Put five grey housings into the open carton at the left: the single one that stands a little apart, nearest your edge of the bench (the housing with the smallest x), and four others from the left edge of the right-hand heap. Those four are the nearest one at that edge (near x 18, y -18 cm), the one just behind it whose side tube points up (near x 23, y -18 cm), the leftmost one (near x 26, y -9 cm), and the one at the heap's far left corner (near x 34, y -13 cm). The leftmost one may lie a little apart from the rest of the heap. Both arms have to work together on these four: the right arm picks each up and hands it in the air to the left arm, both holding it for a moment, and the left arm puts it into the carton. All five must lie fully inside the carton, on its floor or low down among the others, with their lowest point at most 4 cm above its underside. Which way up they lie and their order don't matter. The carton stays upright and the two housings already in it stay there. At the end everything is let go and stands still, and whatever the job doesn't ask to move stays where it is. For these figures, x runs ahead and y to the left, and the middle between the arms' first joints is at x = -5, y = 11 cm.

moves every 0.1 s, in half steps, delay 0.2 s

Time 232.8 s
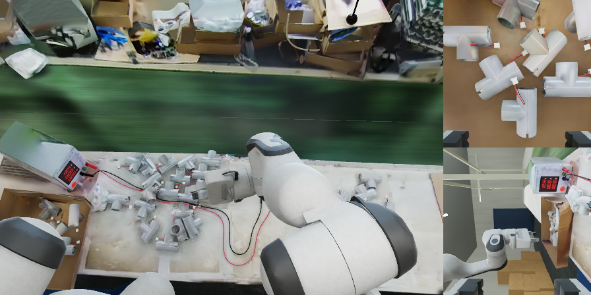C564 R477718321402501479501600500051e541620264 L346747284500600500600500497070e423616251

L499442527
L501450523
L500474512
L503492504
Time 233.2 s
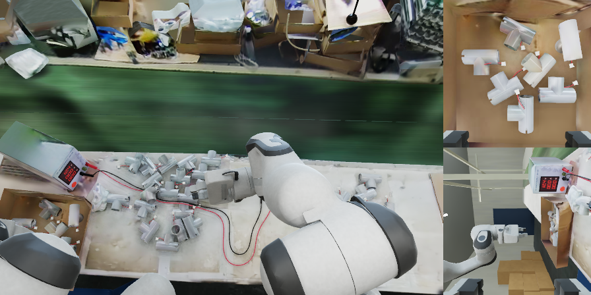C564 R477718321402501479501600500051e541620264 L345732290500600500600500497070e430613245

L503504499
hold
hold
hold
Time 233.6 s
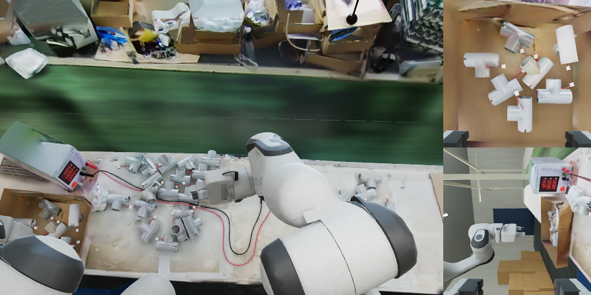C564 R477718321402501479501600500051e541620264 L346731291500600500600500497070e431613244

hold
hold
hold
hold
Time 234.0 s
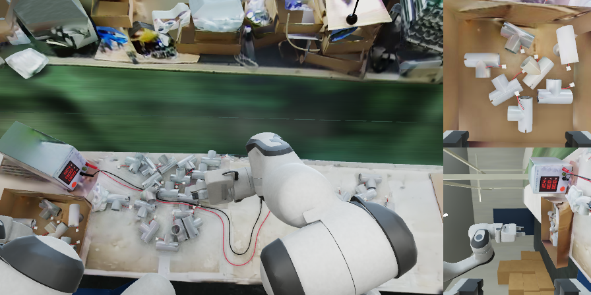C564 R477718321402501479501600500051e541620264 L346731291500600500600500497070e431613244

hold
hold
hold
hold
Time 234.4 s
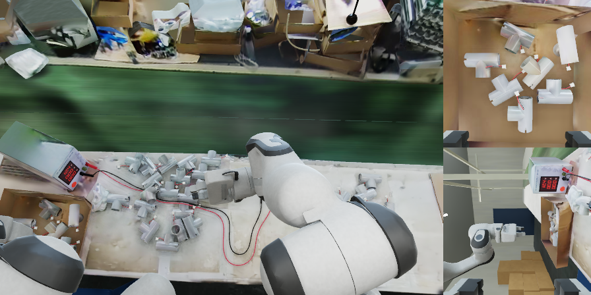C564 R477718321402501479501600500051e541620264 L346731291500600500600500497070e431613244

hold
hold
hold
hold
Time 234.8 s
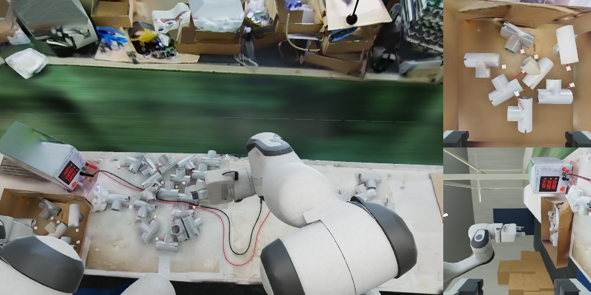C564 R477718321402501479501600500051e541620264 L346731291500600500600500497070e431613244

done
